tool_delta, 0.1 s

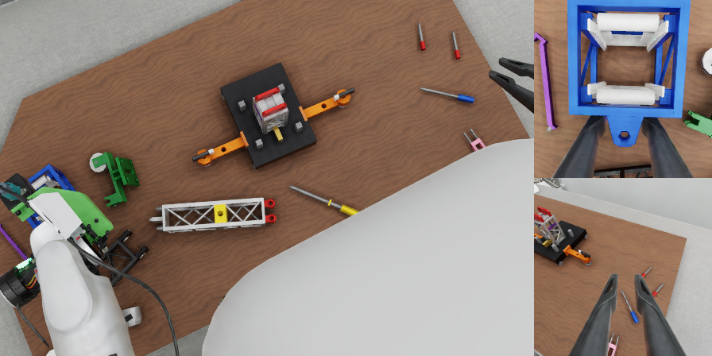R 252 642 228, -71 38 59, 64 0 77, 15. L -248 778 83, -32 86 39, 77 1 63, 26. Camera 817, 0 99 17, 100 0 0

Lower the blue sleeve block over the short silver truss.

R500500500500500500499 L500501501500500500497
